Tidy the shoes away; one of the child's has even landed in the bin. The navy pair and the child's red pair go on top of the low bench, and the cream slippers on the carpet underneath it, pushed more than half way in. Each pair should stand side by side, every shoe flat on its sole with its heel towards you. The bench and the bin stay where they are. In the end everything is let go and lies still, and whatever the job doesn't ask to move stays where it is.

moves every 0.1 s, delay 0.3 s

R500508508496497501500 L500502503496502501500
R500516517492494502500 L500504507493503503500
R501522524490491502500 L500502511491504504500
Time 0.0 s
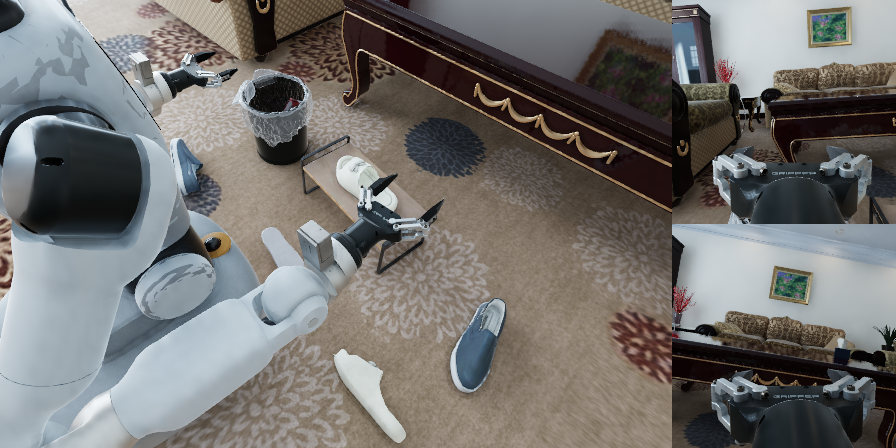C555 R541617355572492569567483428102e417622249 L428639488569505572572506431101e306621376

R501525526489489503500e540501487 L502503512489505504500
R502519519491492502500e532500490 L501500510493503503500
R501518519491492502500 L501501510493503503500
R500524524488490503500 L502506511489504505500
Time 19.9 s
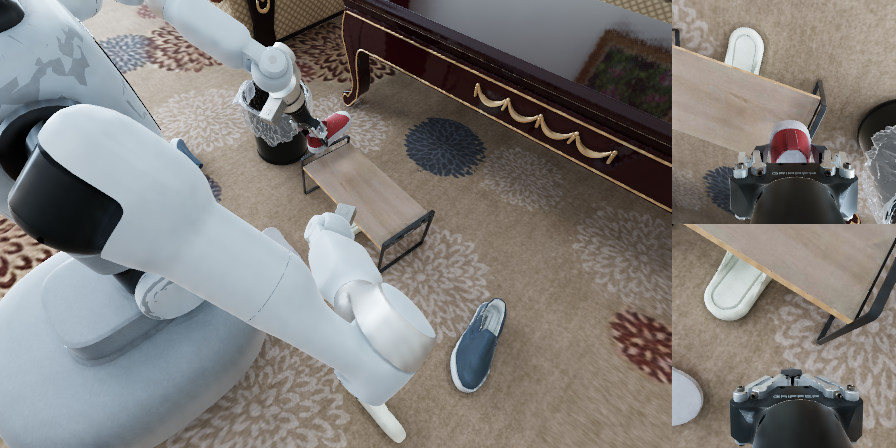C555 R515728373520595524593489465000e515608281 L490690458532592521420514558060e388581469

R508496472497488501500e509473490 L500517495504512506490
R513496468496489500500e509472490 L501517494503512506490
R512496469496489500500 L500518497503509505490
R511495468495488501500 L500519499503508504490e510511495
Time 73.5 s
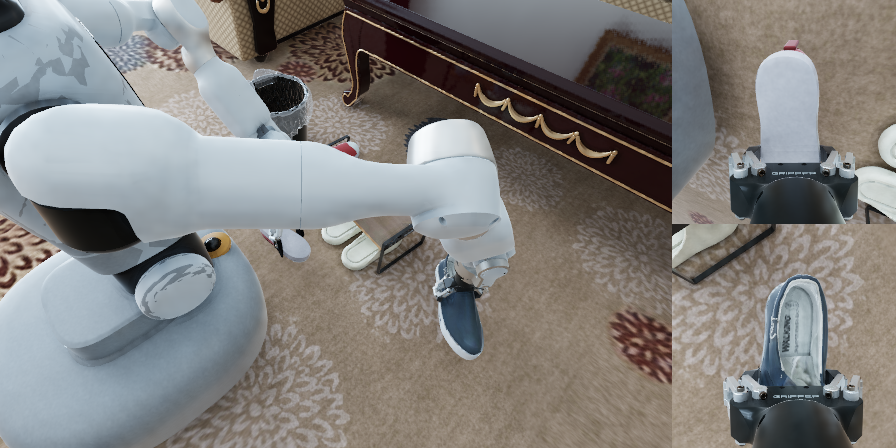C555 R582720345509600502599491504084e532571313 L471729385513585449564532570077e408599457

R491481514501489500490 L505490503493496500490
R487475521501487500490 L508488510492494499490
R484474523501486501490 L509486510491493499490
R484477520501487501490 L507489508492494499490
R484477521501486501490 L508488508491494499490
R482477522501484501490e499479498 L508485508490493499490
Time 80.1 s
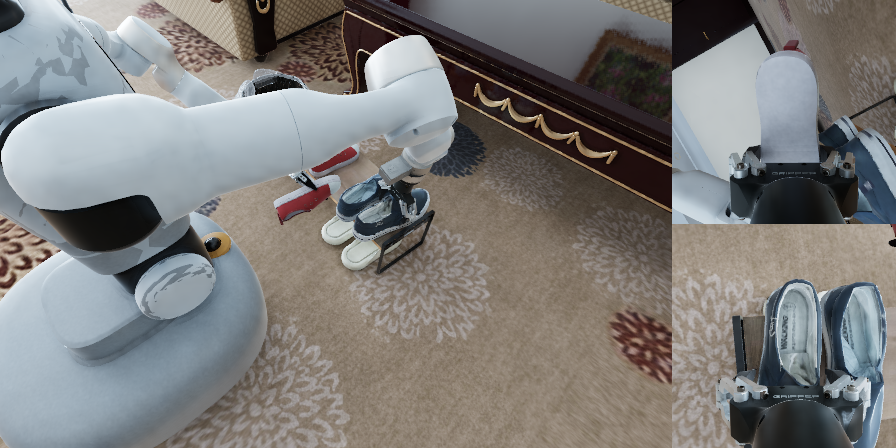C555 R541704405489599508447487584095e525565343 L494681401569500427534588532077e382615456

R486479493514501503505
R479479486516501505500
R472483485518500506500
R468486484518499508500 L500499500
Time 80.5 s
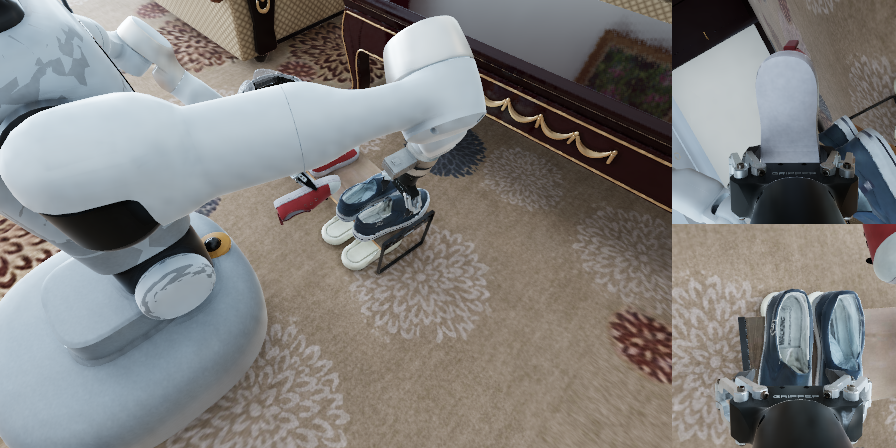C555 R541693404489598517447480583097e528557333 L494681401569500427534588532077e382615456

R468486484517499509500 L501499500
R471485486518500509500 L504493503495497499490
R472485486518500509500 L507487505491495499490
R473488485517500508500 L510483507487492499490
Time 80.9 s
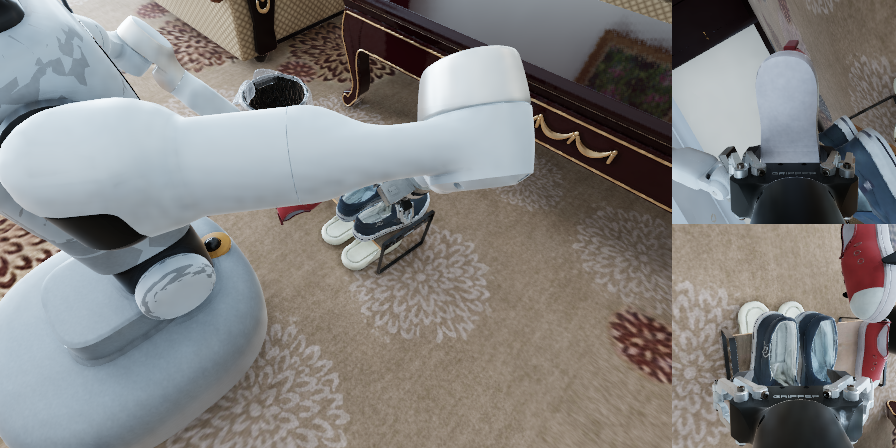C555 R532686398481589541450455574099e532553311 L494681401569500427534588532077e382615456

R474489486517500508500e494518458 L513478510484491498490
R476490487518500508500e494521464 L514476510482490498490
R478491489518500508500 L515477510482490498490
R477491491517499508500 L513476509482490498490
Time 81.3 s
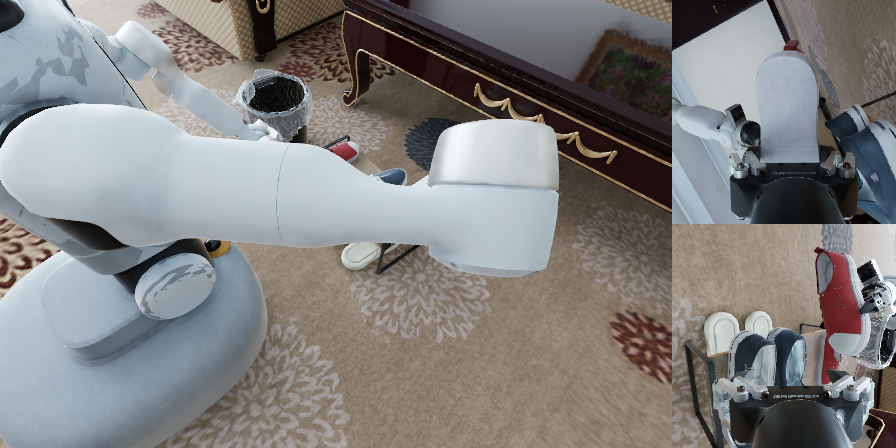C555 R522679394471572563456432558099e531556293 L498675404574489434533592522077e380618454

R479491491516500507500 L514475509483490498490
R480489491515501506500 L512478508485492498490
R478487491515500506500 L511480506486493498490e494513488
R478485494514500506500 L506487504491495498490e494510491
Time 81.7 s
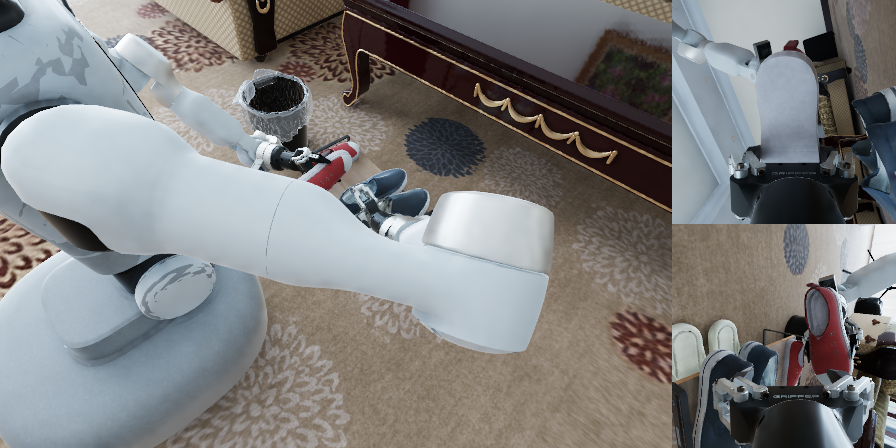C555 R513673390464549579464414537099e529563282 L504665409583472451534594503077e379623450

R482488494510500505500e495513489 L502494501496498499490
R485489495508500503500e495510489 L501497502
R488490497507500503500 L501497501498499500490
R490494498504500503500 L501497501
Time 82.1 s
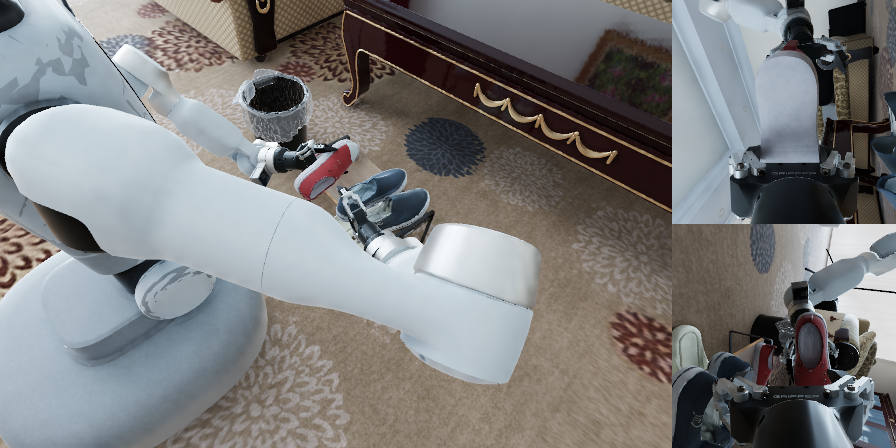C555 R505667387461529587472406518099e528569278 L507659411585463463537593492077e377627447

R492496498503500502500
R493494498504500501500
R493495497504500501500
R493496498503500502500
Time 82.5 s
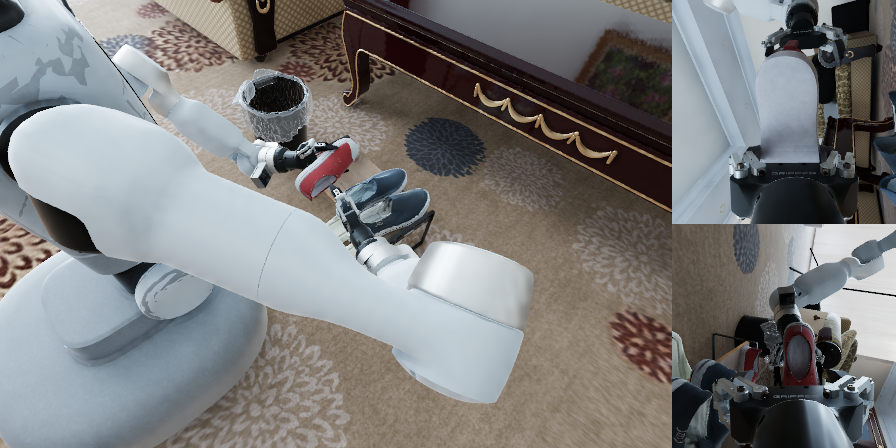C555 R501664386460520589475404510099e527572276 L508658411586462464537593491077e377627447

R493496498503500502500
R493495498503500501500
R495497499
R498499499
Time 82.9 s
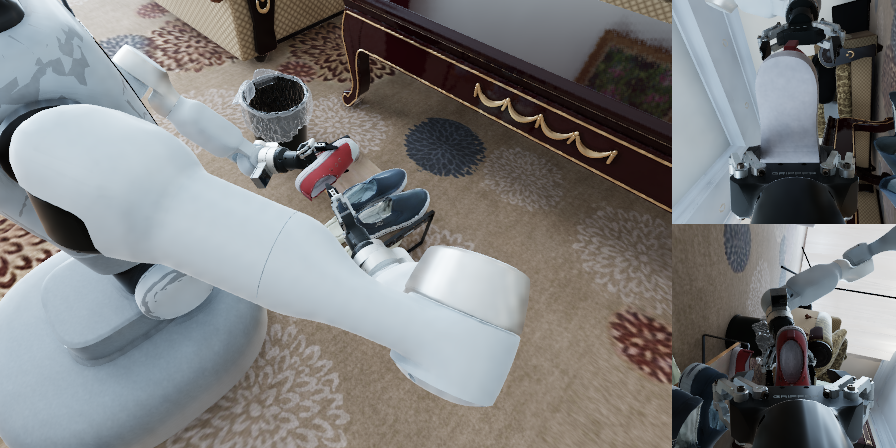C555 R498662386460515590477403505099e526573276 L508658411586462465537592490077e377627446

hold
hold
hold
hold
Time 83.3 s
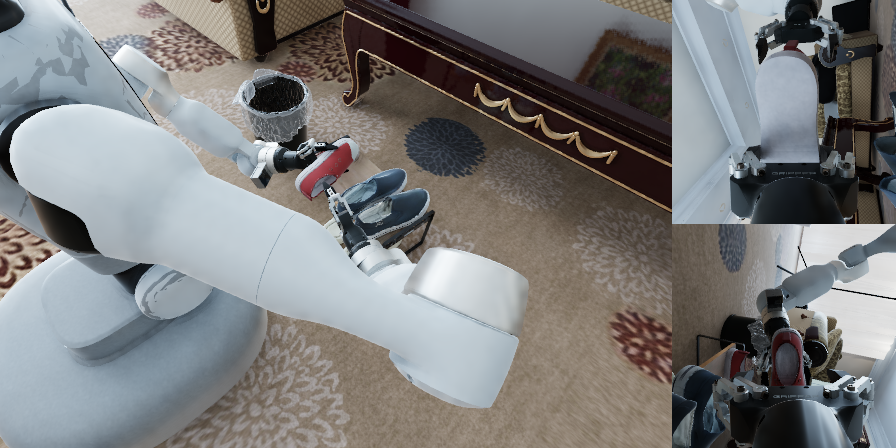C555 R497661386459513591477403503099e526573276 L508658411586462465537592490077e377627446

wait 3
R497501505
R493502510500502500500
R488504522
R484504528
R485502528
R488502522
R492501514e500507504
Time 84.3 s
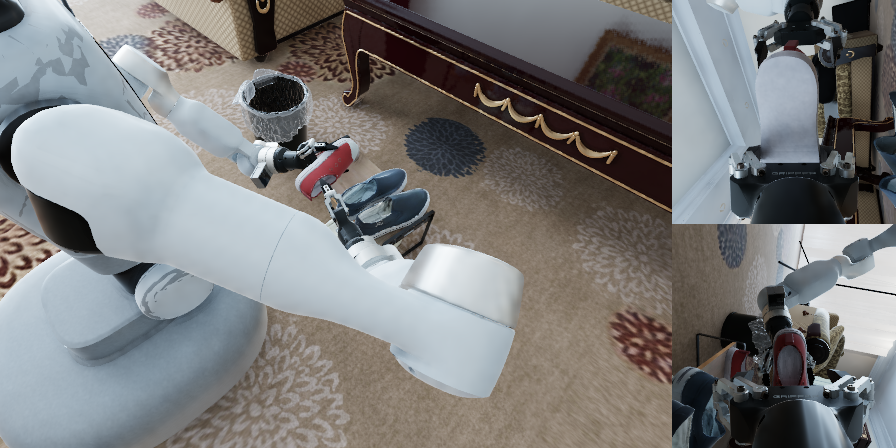C555 R495662391462513591477403504099e527575278 L508658411586462465537592490077e377627446

R493501511e500506502
R494501510
R494501511
R495501510
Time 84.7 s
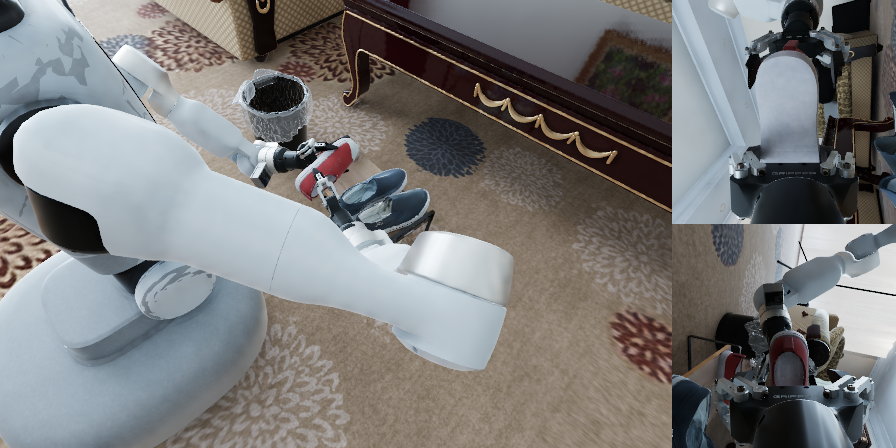C555 R491663399461513591477403504099e528578283 L508658411586462465537592490077e377627446

R496501508
R497501508
R498501507
R498501506
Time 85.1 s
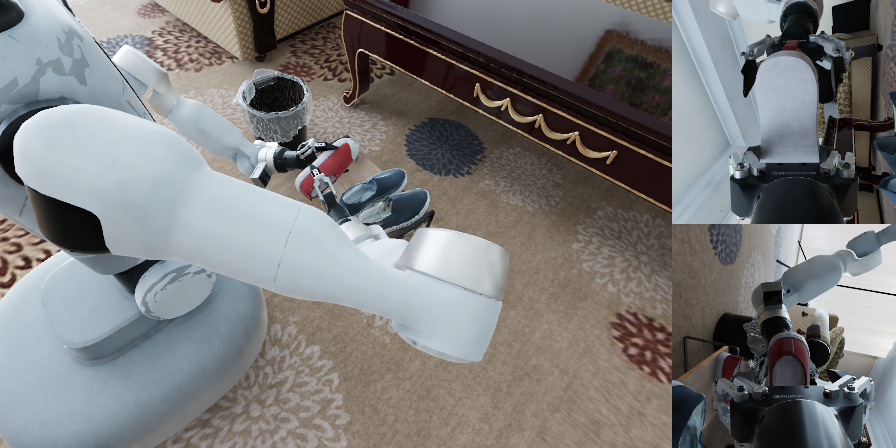C555 R489663402461512591477403504100e528580286 L508658411586462465537592490077e377627446

R498502505
R498501504500501499460
R499501502500501499460
R498500501500500500460
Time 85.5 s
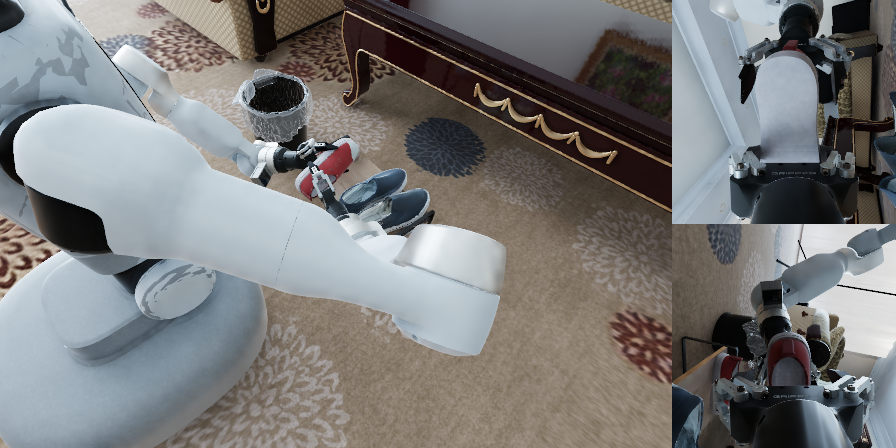C555 R488663405461512591477403504100e529581287 L508658411586462465537592490077e377627446

R499500501500500501460
R499500501500500501460
R499500501500500500460
R499499501500500500460
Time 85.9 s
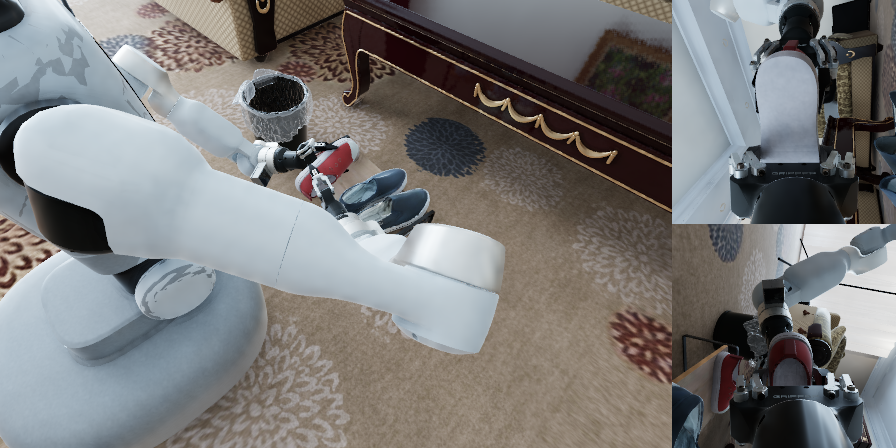C555 R488664405462513592476403504062e529581287 L508658411586462465537592490077e377627446

hold
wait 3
L500500500500500500525
L500501500500500500525
L500501500500500500522
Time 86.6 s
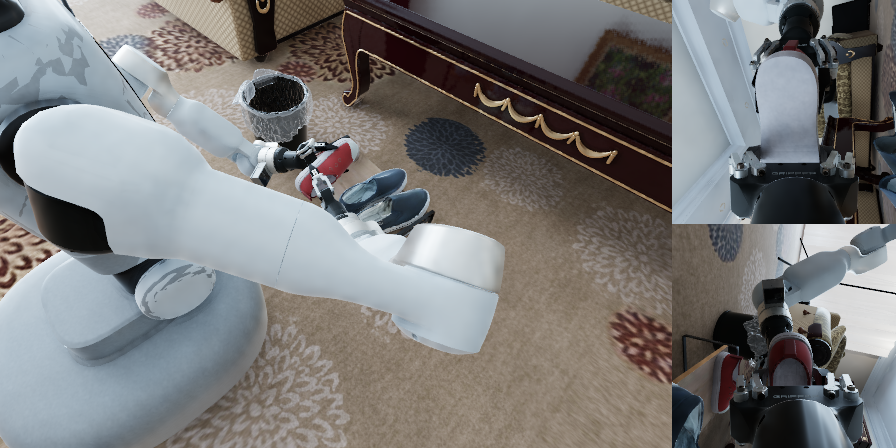C555 R488664405462513592476403504062e529581287 L508658411586462465537592490077e377627446

L500501499500500500507
hold
hold
hold
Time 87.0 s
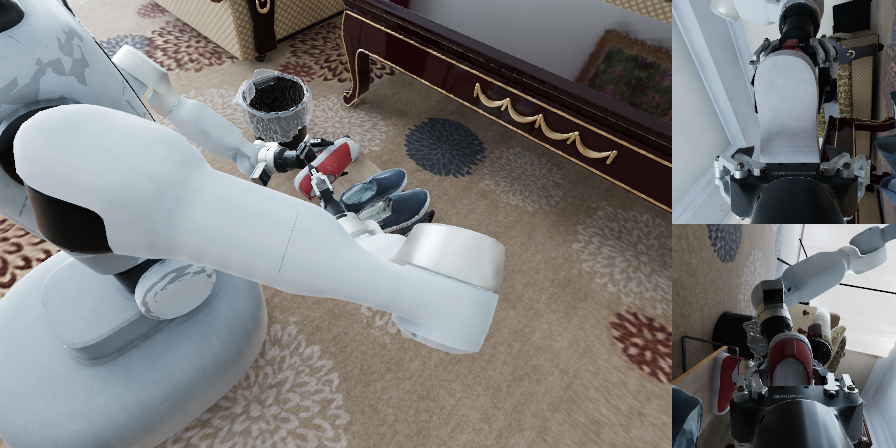C555 R487664406462513592477403504062e529581288 L508658411586462465537592490099e377627446

hold
L493504503
L486507506
L476512512
L470514514501501502500
L478512511
R505506505496500497490 L478507513502501503500e478494505
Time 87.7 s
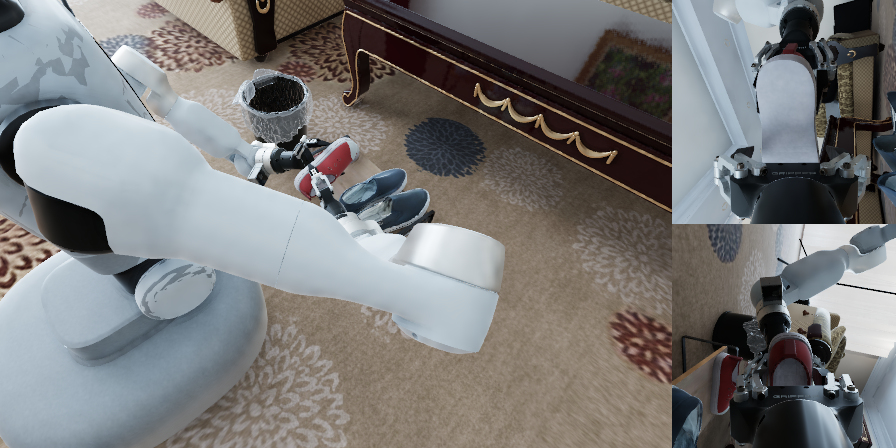C555 R487664406462513591477403504062e529581288 L504659413585461465538592490100e375627447

R509511511493501493490 L473503514502501505500e471488508
R505505510496501495490 L480502515502500504500
R504508513493501493490 L484498510501501503500
R510518519488502488490 L482496510501502503500
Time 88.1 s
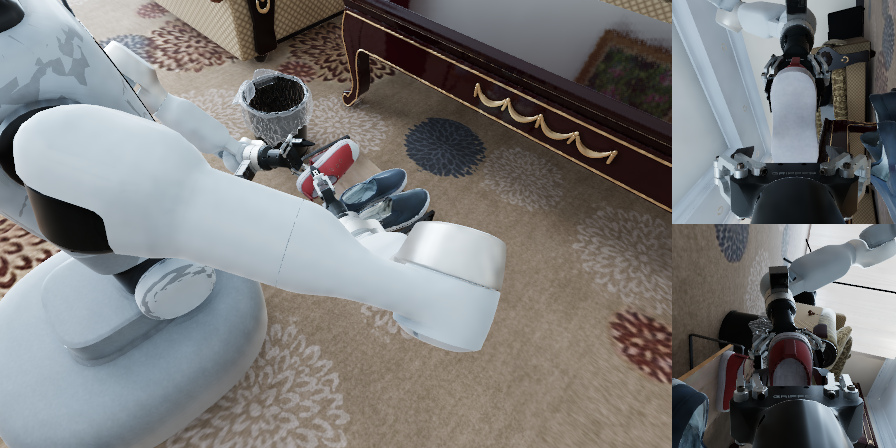C555 R489666407463518591473404508062e529580288 L494664417586465463534594492100e368625448

R512515526488502487490 L477498517502501504500
R510515525487502487490 L478497516502502504500
R510515524487503487490 L479495514502502504500
R509514525487503487490e503495525 L479495515502501504500e478485505
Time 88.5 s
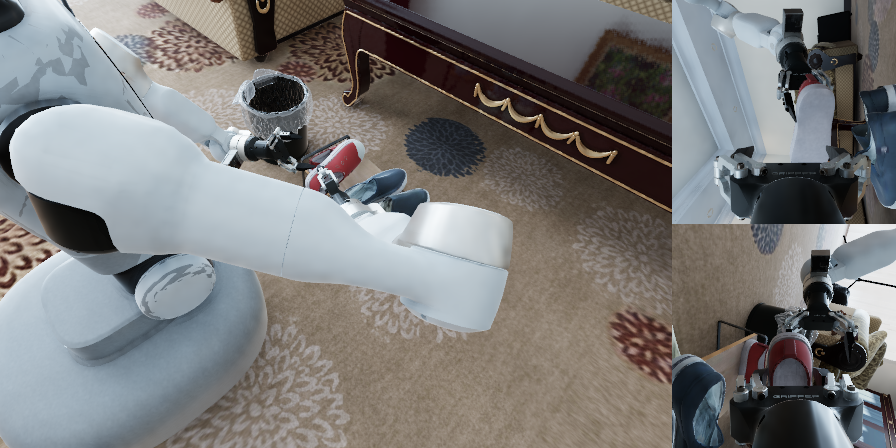C555 R494672413470535589460411522062e530577292 L486664423587471461529596493100e360619452

R507514524486503488490e502497529 L480495513502501504500e478485503
R507512525486503488490 L481495513502500504500
R506512525486503489490 L482494513502500505500
R507513524486504489490 L482495512502500505500
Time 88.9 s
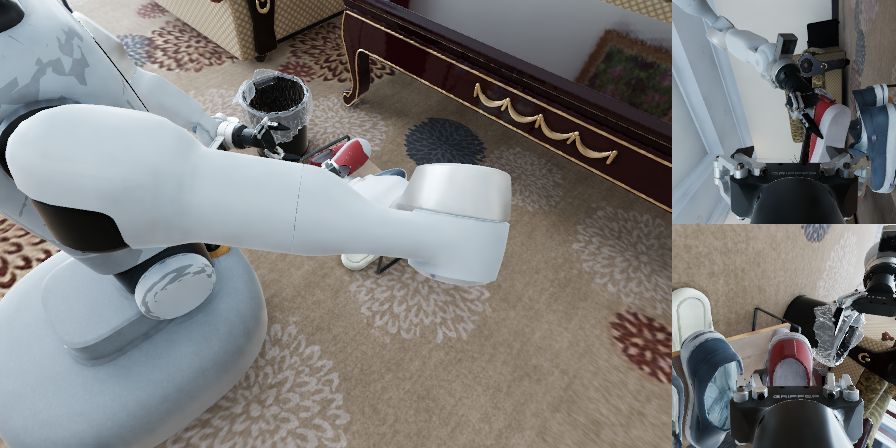C555 R500681422483558580445427541062e532573303 L477663429588477459523597496100e352612455

R508513523485504489490 L483493513502500505500
R506513522485504490490 L484494512502500506500
R507513520485504491490e488503546 L485493511502499506500
R507516517484505492490e485507545 L485493510502499505500
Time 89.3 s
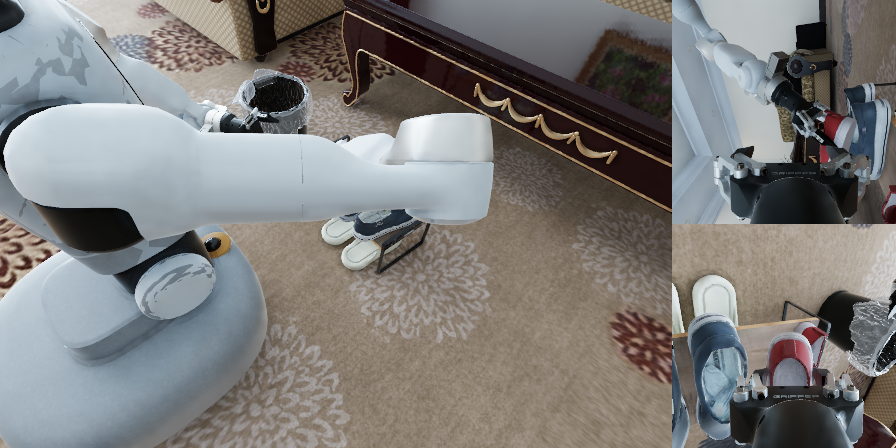C555 R503687431499576565438448559062e531571320 L470661434590485458516599499100e344604457

R505517513483505493490 L485493509502499505500
R502519509482505494490 L486493509502499505500
R503518508482505495490 L486493508502499505500
R503519507483505495490e475525534 L487494508502499505500
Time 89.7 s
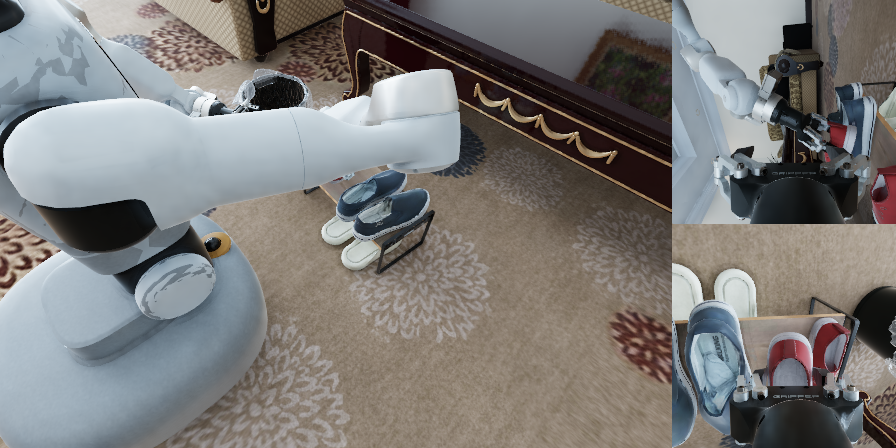C555 R506693437513588545437472572062e526572339 L463659439591494459508600503100e337596458

R504519505488504496490e480530522 L488494508501499505500
R500520503492504499490 L490494508501499504500
R501512500495502499490 L494495504
R500509501 L495496503501500502500
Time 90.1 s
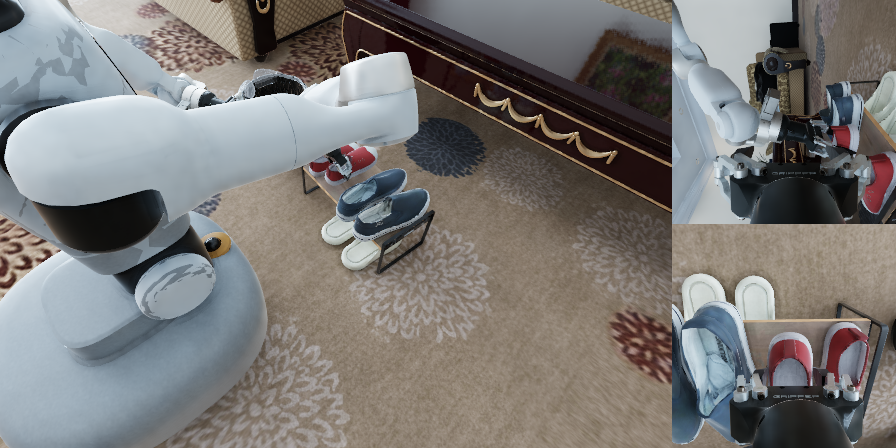C555 R506701440523595522440496580062e517577355 L458658443592502460500600506100e331588458

R499511499e498520494 L494496504
R498512498e499523492 L494496506501499502500
R496512497 L495497504
R499509498 L496496503501499502500
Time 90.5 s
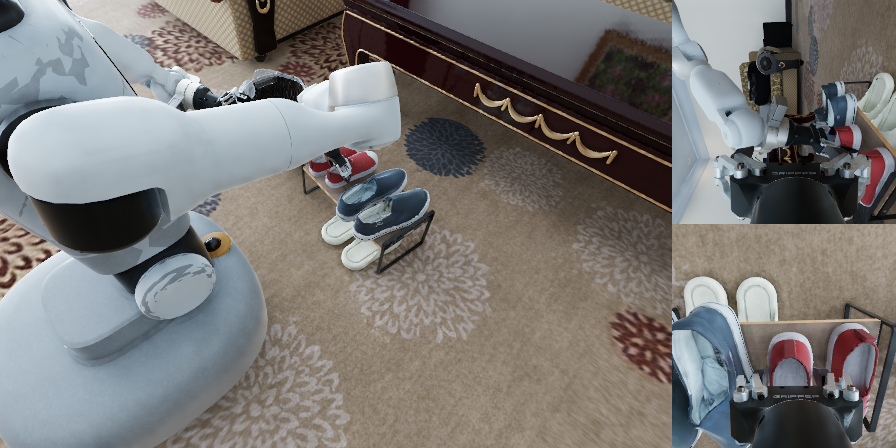C555 R507705441525596516442502581062e513583358 L455657445592507461496600507100e329584457

R499509499 L496496503
R497506499e498514495 L498496502
R497505499e499515493 L499497501
R497506498 L498497501500500501500
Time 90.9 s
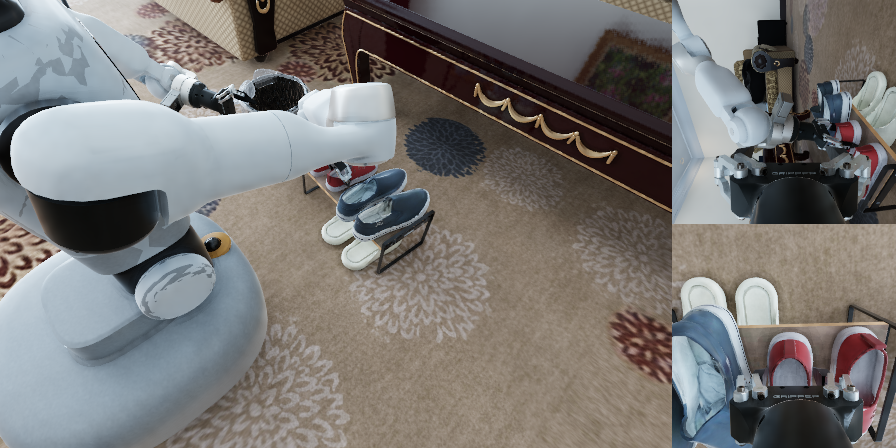C555 R507709440525596516442501582062e512589356 L452656446592510462493599509100e327581457

R499505498 L498498501
R499503498 L500498501
R498501499 L501498500
R498501499 L501498500
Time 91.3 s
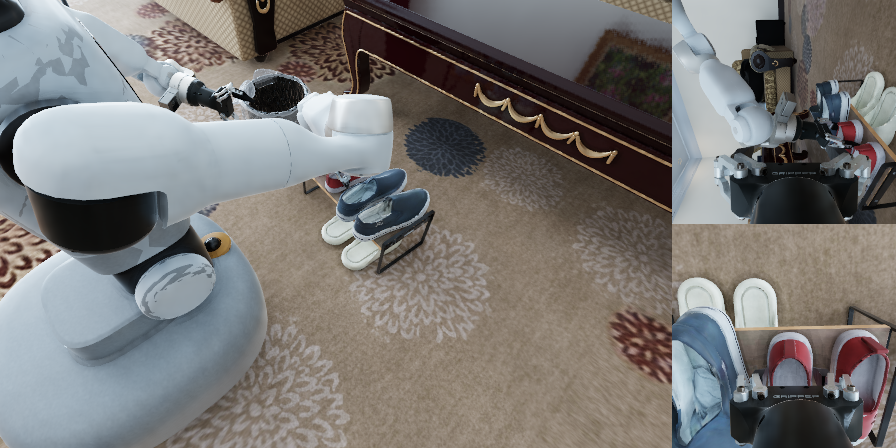C555 R507711441524596516442501581062e511592355 L451656447592511462492599509100e326580456

R498501499 L501498500
R498501499
R498501499
hold
hold
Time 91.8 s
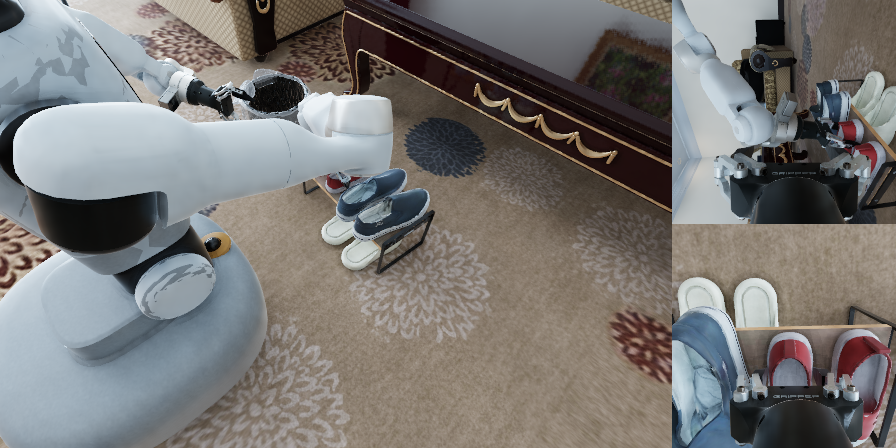C555 R507711440524596516442502581062e511593355 L452655447592511462492599509100e326579456

hold
R499500500500500500514
R499500500500500500513
R500500500500500500511
hold
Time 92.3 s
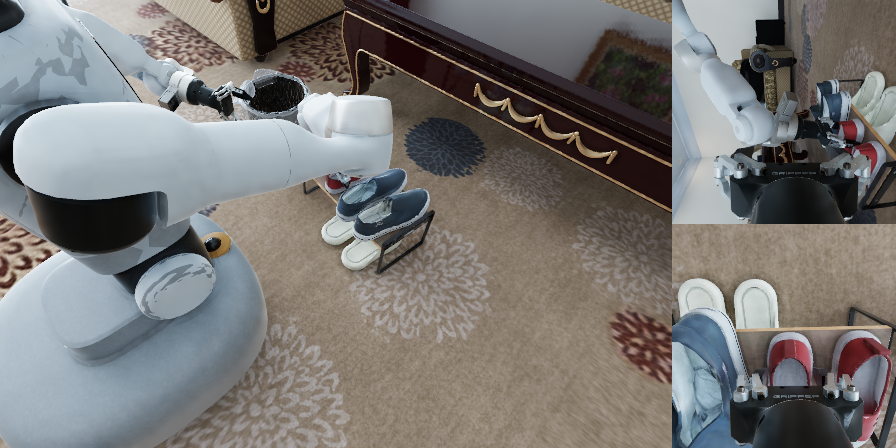C555 R507711440524596515442502582063e511593355 L452655447592511462492599509100e326579456

hold
hold
hold
R497490498
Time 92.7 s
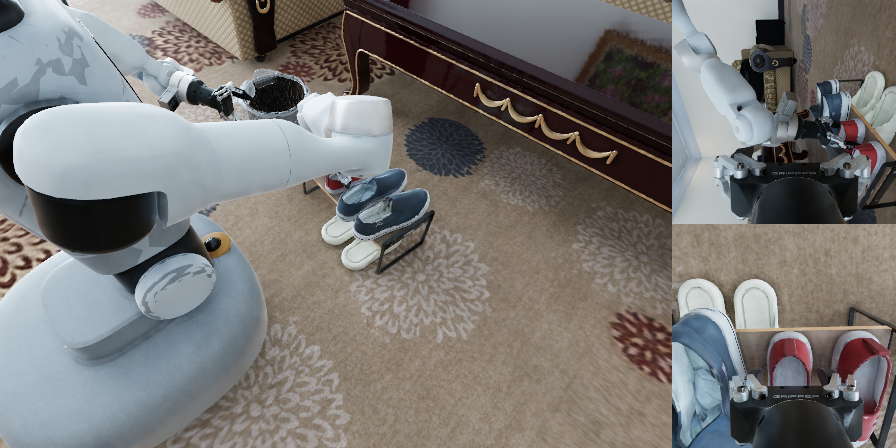C555 R507711440524596515442502581074e512592355 L452655447592511462492599509100e326579456

R494479496
R492464495
R491456492502500501500e518487480
R491450487503500501527e521486472
R491449480502500502527
R493447476501499501519
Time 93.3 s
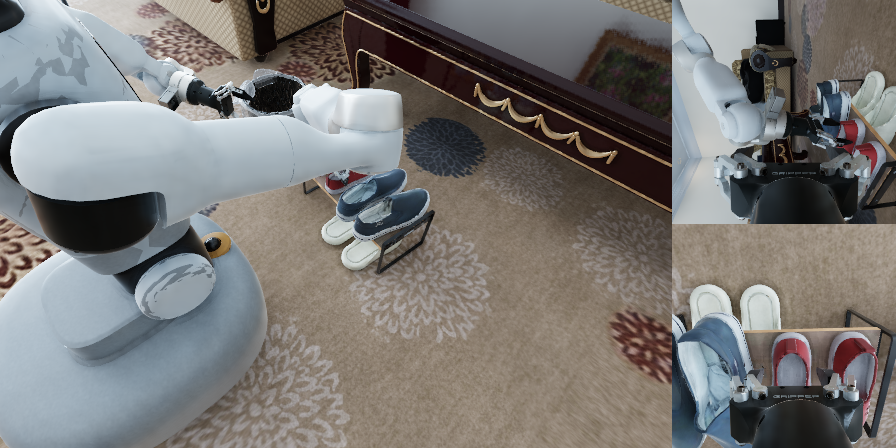C555 R504702438525596515442502582074e515588352 L452655447592511462492599509100e326579456

R498446473500499499505
R498465482
R498484494
R498496497
